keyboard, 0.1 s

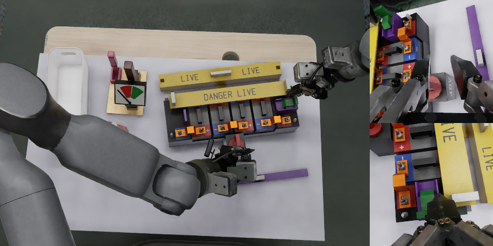R 262 1116 375, -47 88 -6, -12 0 99, 0. L 160 1095 215, 62 70 36, 5 42 -91, 25. Camera 1230, 0 97 26, 100 0 0

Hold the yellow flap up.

L> a14 r8 w10 i8 e4 l2
